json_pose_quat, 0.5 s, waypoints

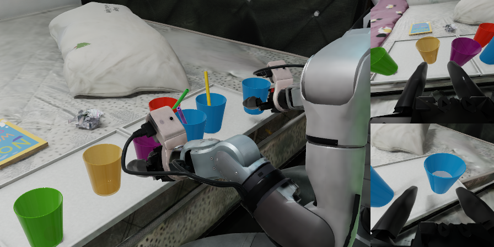R 345 -232 64, 85 -30 -43, -35 -94 -4, 73. L 295 204 109, 90 3 -43, -1 -100 -8, 41. Camera -181 583 513, 61 -63 -48, -71 -70 0
{"right": {"position": [0.345, -0.232, 0.064], "rotation": [0.077, 0.831, -0.162, 0.526], "gripper": 0.073}, "left": {"position": [0.295, 0.204, 0.109], "rotation": [0.031, -0.844, 0.023, -0.534], "gripper": 0.041}}

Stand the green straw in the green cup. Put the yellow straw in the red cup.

{"right": {"position": [0.330, -0.200, 0.087], "rotation": [0.010, 0.843, -0.144, 0.518], "gripper": 0.055}, "left": {"position": [0.307, 0.154, 0.130], "rotation": [0.020, -0.845, 0.094, -0.527], "gripper": 0.040}}
